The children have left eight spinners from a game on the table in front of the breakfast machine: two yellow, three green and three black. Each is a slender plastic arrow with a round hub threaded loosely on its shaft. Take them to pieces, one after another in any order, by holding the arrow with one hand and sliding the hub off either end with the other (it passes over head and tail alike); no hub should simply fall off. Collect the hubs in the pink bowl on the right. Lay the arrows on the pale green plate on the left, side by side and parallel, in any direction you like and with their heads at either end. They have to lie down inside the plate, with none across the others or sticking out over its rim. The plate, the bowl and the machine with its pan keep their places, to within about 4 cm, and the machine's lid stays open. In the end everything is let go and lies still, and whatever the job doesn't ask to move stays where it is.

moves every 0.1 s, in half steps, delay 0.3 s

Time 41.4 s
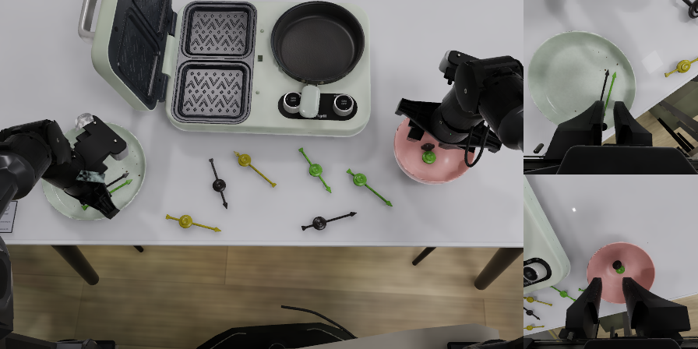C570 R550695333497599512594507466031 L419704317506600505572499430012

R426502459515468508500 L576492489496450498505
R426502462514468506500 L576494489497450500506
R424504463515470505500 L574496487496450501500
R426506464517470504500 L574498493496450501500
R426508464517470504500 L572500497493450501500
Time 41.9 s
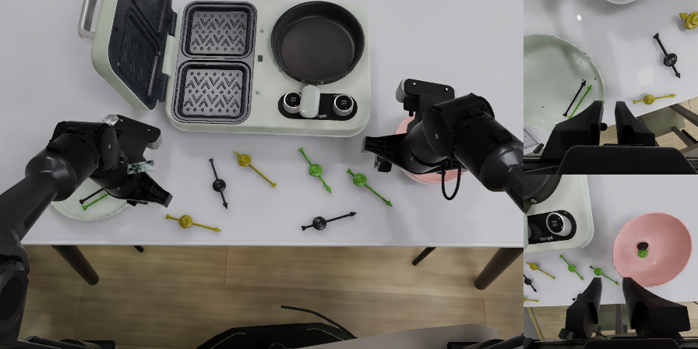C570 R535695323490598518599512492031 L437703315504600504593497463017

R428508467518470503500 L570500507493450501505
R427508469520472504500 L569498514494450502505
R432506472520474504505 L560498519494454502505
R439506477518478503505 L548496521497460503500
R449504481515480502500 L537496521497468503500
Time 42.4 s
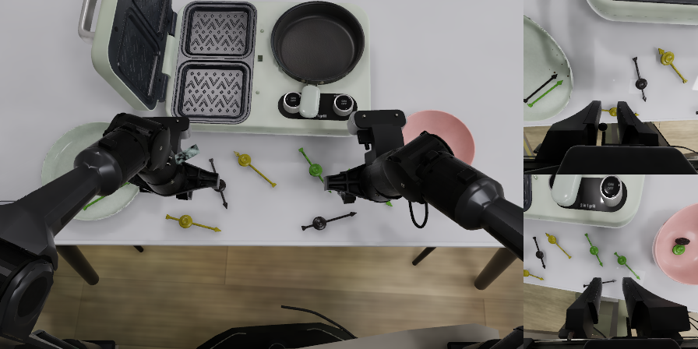C570 R520697314484596525598513516031 L453703316503600502600497497023

R466502492511488503500 L521494511497480503500
R471504494508490503500 L515494508497484503500
R473506494507490502500 L512494508497486503500
R472506493507490502500 L512494508500488503500
R475508493507490502500 L509492508500490503500
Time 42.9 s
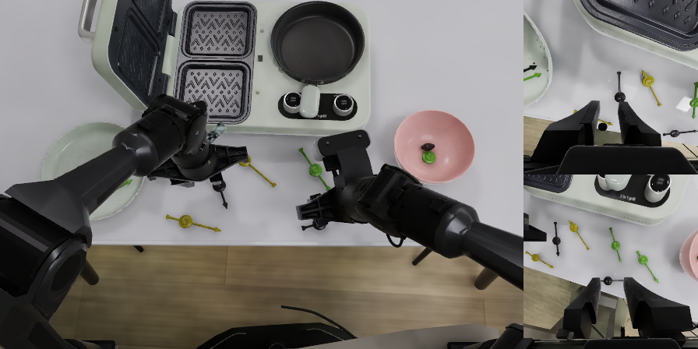C570 R511697310480593530595511528035 L462703320502600501598498520026

R478510493506492500500 L508492506500490503500
R479510494506492500500 L508490506499490501500
R479510494506492500500 L508490506499492501500
R480508496506492500500 L507490505499494501500
R485508498504494502500 L504490502
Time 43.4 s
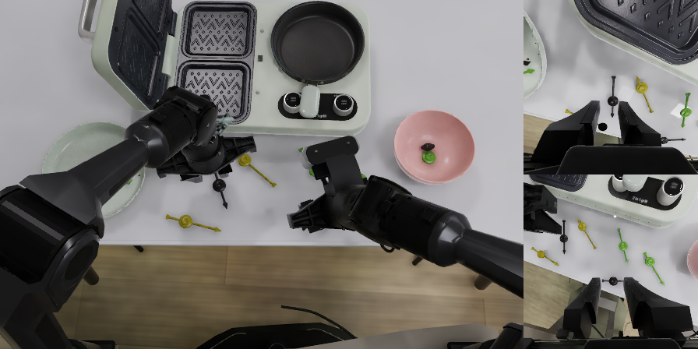C570 R507697308479592533594510533035 L464704323501600501596499529026

R490508501 L502490496
R491508502 L499490496
R493508501 L498490494
R493508501 L498490494
R493508501 L498488494
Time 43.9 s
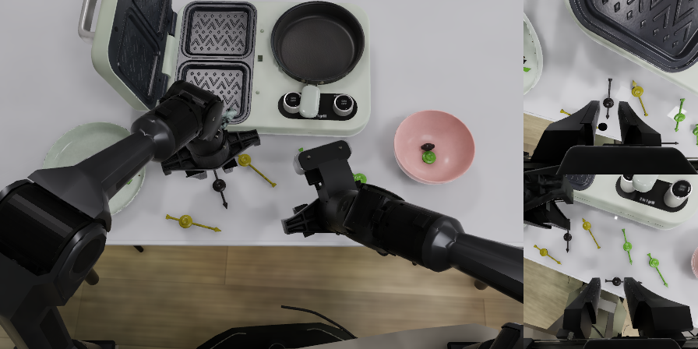C570 R506697307478591534593509535035 L466704324501600501595499532026

R496506501 L499490496
R497504500 L499490499
L500490500
L500492500
L500496500
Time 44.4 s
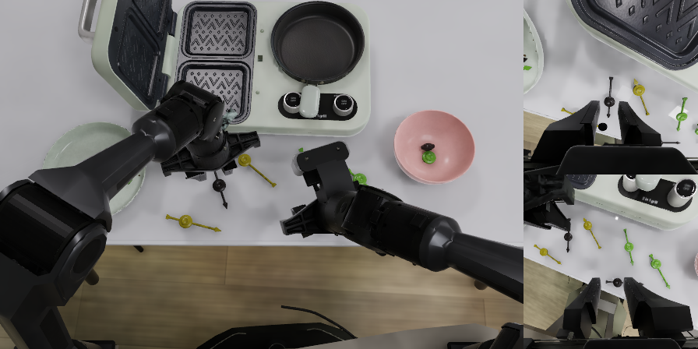C570 R505698307477591534593510536035 L465704324500600499595500531026

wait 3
L495514515
L490528531501498501500
L490542533501498501495
L490552533501498501495
L493550525
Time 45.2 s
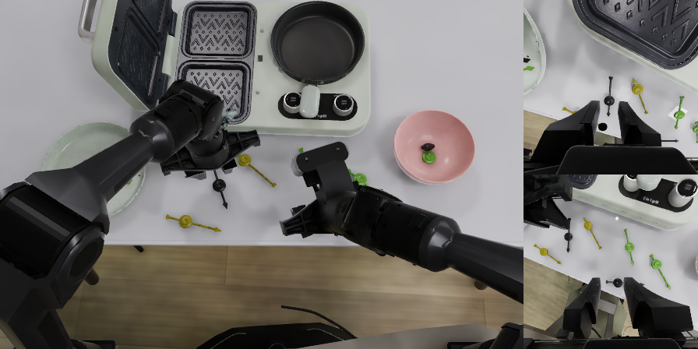C570 R505698307477591534593510537035 L466703324500600500595500531026

L497544518
L498534513
L497528508
L494522505
L494518505
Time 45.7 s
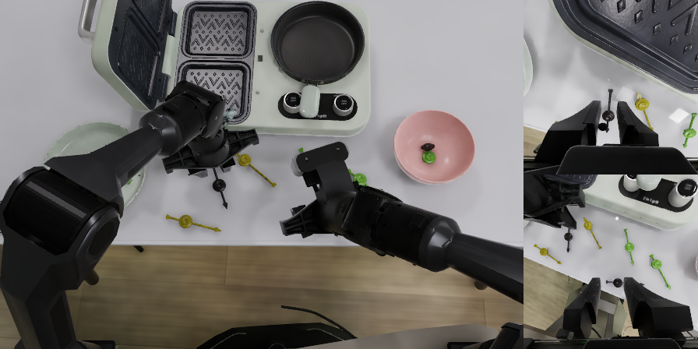C570 R505698307477591534593510537035 L465710327499600500594501533021

L496514504
L494512502
L493512504
L494512502
L496510504
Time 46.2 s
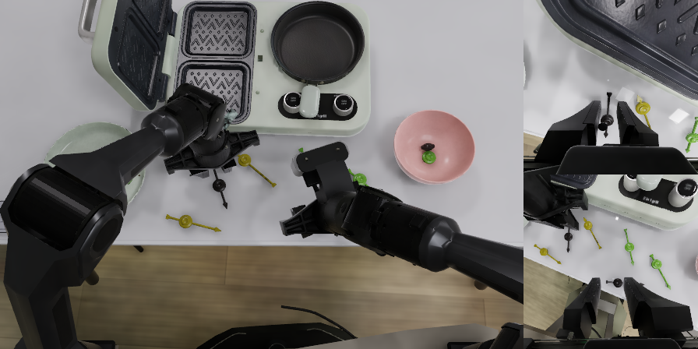C570 R505698307477591534593510537035 L465712328499600500594501533021

L497506503
hold
hold
L500502500500500500479
L500502500500500500479
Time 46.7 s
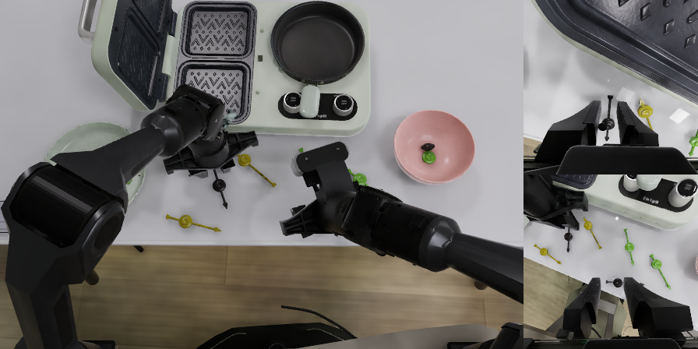C570 R505698307477591534593510537035 L464713328499600500595501532021

L499500499499500499493
hold
hold
hold
R483500493504492499500 L506484492496496498499
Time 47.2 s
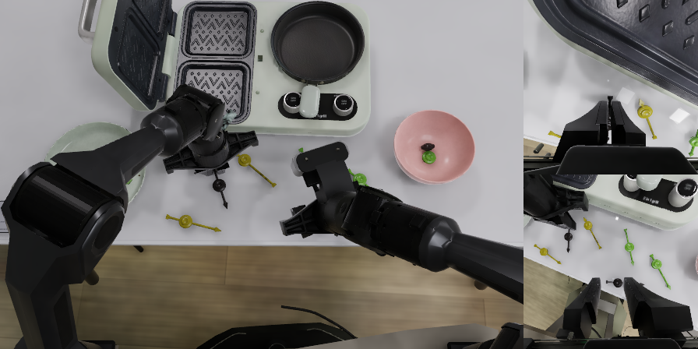C570 R505698307477591534593510537035 L464713329499600500595501532002

R467502484507486499500 L509466486493492495499
R452504476513482499500 L527458468482484489499
R446502476514482501500 L544452453474476483499
R463500485511486501500 L538462461478478485499
R468500488510488499500 L539470460480478486499
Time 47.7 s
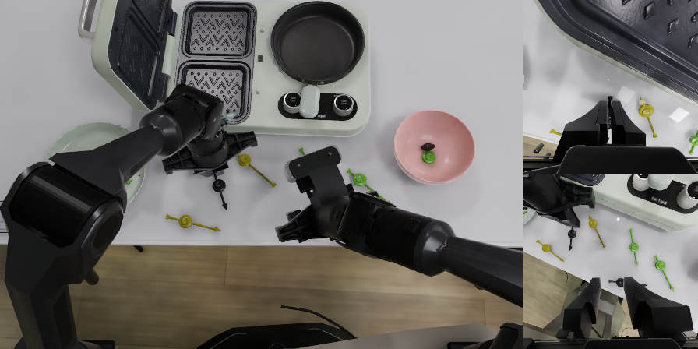C570 R502699305476591535590508542035 L464712327500600498594501533002

R468500488510488499500 L539474460480480486499
R468500488510490499500 L541476459478480487499
R474496491508492501500 L533476465482484489499
R478494496508494501500 L532478469484488491499
R480492499507494499500 L530480471485490492499
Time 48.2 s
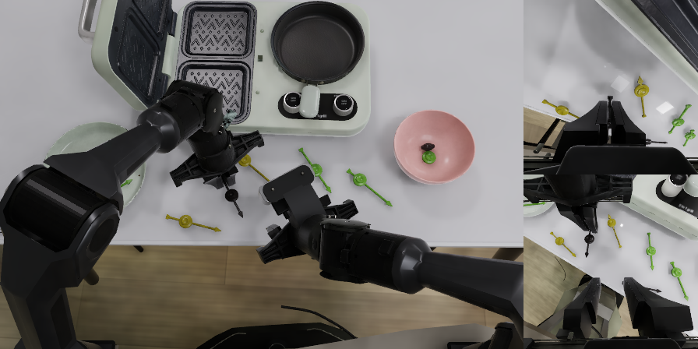C570 R495700301473588539586504552035 L470709321510598485588499547002

R480492499507494499500 L529480469486490494499
R482492500506494500500 L527480470486490494499
R484492500506496500500 L526482472486490494499
R486492502507496499500 L524482470486492494499
R484492500507496499500 L524482470486492494499
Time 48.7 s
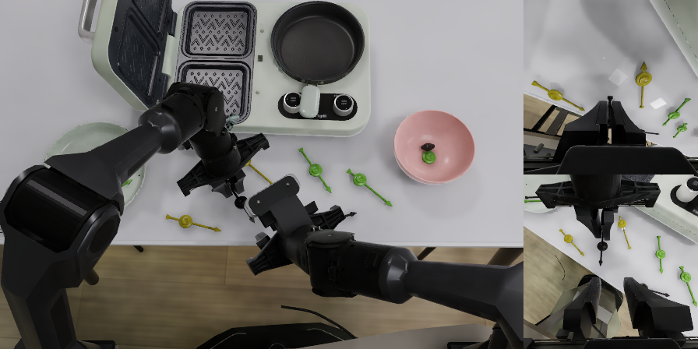C570 R490701299471587540583502556035 L473708317515597479585499553002

R489490502506498500500 L521484473488494495499
R494490505 L517486474489496497499
R498490507 L514486477489498497499
R499490508 L511486479490498498499
R499490508 L511486479490498498499
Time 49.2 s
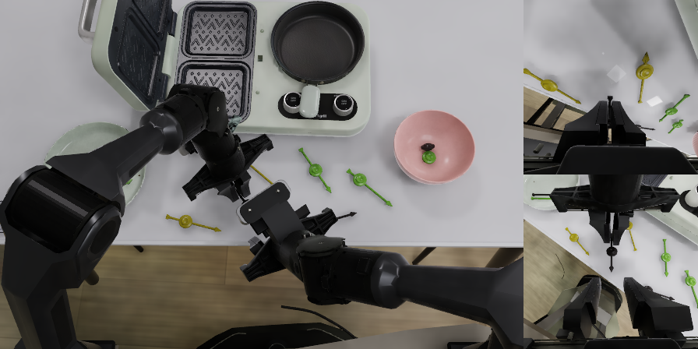C570 R488701298470586541581500559035 L476707315518595476582499557002

R499490508 L511486482492498497499
R499492508 L511488485495498497499
R502494506 L509490492
R504496504 L504494496
R505498503
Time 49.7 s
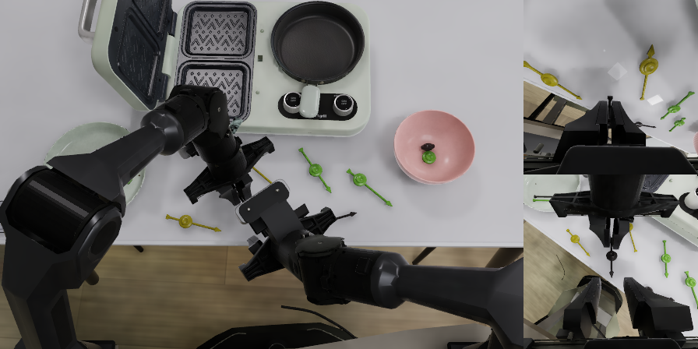C570 R487700298469586541581500559035 L477706313519594473582500558002

R503498503
hold
hold
hold
hold
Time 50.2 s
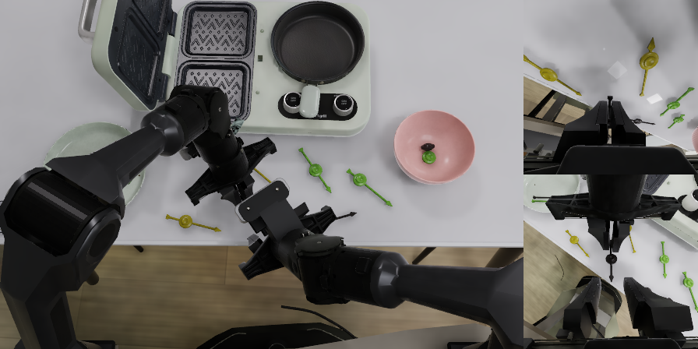C570 R488700299470586542581499559035 L477705312520594472581500558002

R489506515
R478512530
R472518538
R471522539
R471520531
R473516527
R479512516
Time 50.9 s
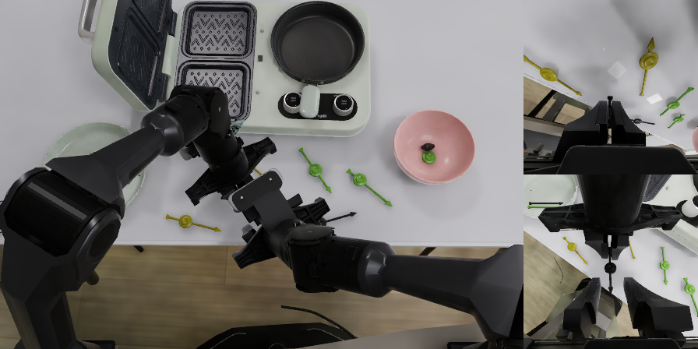C570 R485701303471585543582499557035 L477705312520594472581500558002

R484508509
R489504502
R492502499
R493502498
R493502498
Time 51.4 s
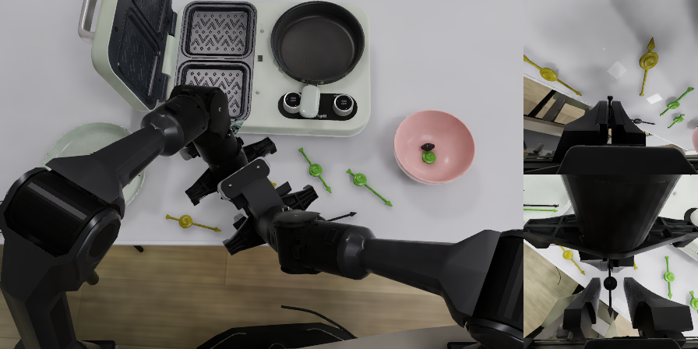C570 R482704308472586543581498558035 L477705312520594472581500558002

R493502498
R495500497500498503477
R496500498501500501477
R499500499500500500488
R500500500500500500494
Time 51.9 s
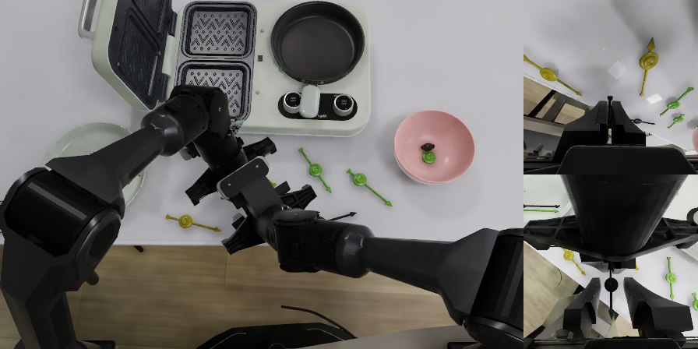C570 R481704308470586542581499559025 L477705312520594472581500558002

R500500500500500500493
R499500499500500500493
R502498496500500500504 L498502504
R505498493 L495504507
R509496489500500500490 L492506512
R514494485 L489508515
R517492480501500499504 L486510520
R518492478 L484512525
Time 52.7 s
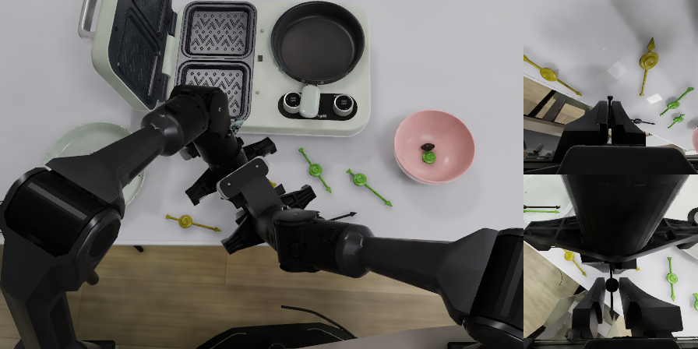C570 R481704308470585543581499559020 L477705312520594472581500558002

R515496484 L488510519
R516496485 L488510519
R518496484500500497490 L488510519
R518494484500500497504 L488510519
R518496484 L486512520
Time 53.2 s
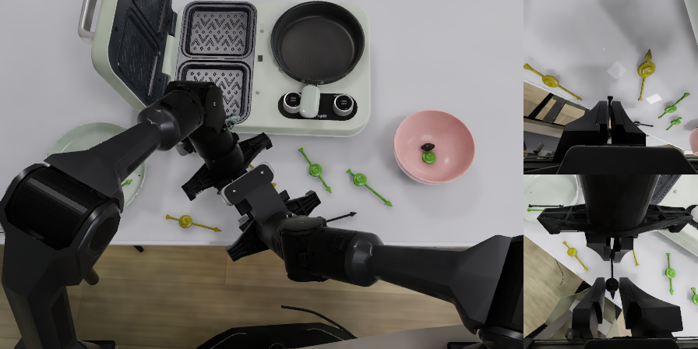C570 R482703305469585543581500558020 L476706315520594472581500558002

R518496484 L486512520
R518496484500502497490 L486512520
R515498490 L489510518
R512500492500502497504 L492508512
R510500496 L494508508
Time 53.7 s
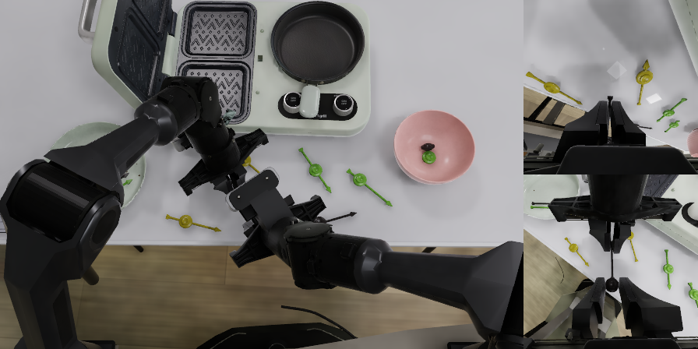C570 R484702303469585542581500559020 L474707317521594472581500558002

R511500498502502496490 L493508507
R511500498 L493508507
R510500499500502497504 L494508505
R508502501 L494506505
R506502500500500497490 L496504504
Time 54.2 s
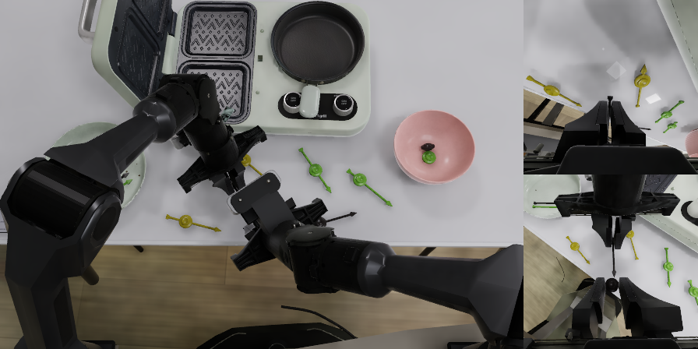C570 R485701302469585542581500559020 L474707318521594472581499559002

R506502500
R504502502500500497504
hold
R500500500500500500490
hold
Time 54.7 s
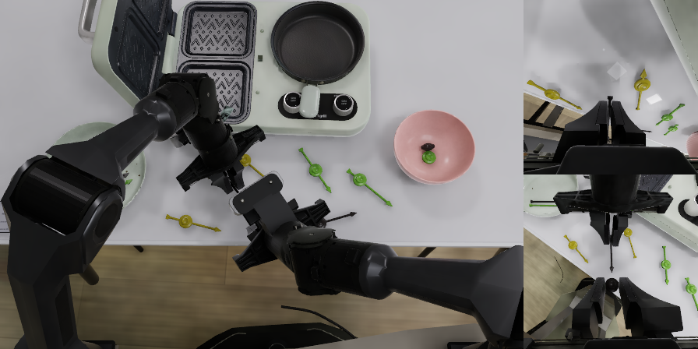C570 R486701302470585543581499558020 L473708319520594472581500558002

R500500500500500500504
R523498511493506501500 L481498485498486507499
R547494523487514501490 L463498471498472513499
R565492531484518500490 L447496461497460518499
R570492531482520500504 L443494465502454520499
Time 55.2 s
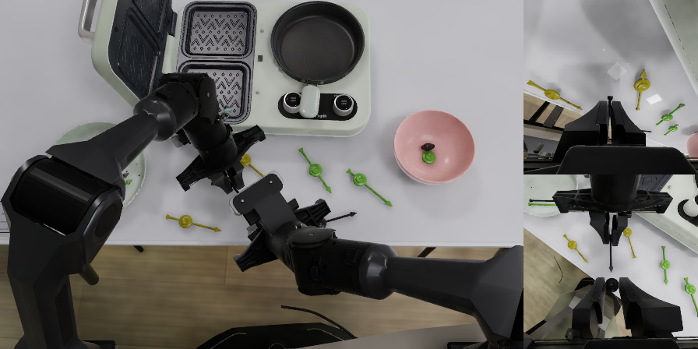C570 R486701302471585543581499558020 L473708319520594472581500558002

R570494531482520500500 L439492474503452519499
R570494531482520500490 L435494481503452519499
R569494530482520500490 L431494489503452519499
R569494530482520500504 L429496496503454519499
R568494531483520499500 L429496501503454519499
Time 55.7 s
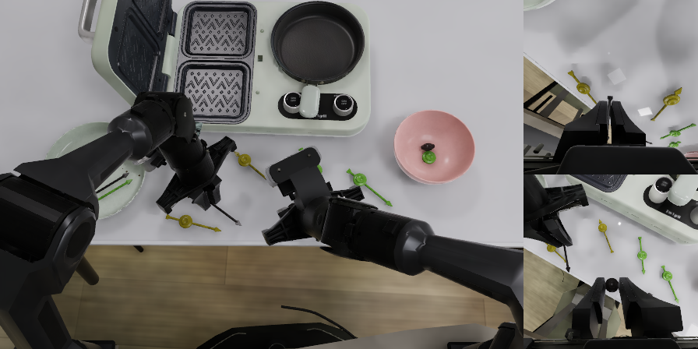C570 R501699309477590536589505545020 L461707311515596475561511579002

R565492534484522500490 L427498506505454517499
R562488536486522502490 L429498510505454517499
R560488535486522502504 L427498511505454517499
R562488536486522502500 L428498513505454517499
R563490535484524500490 L427500511505454517499
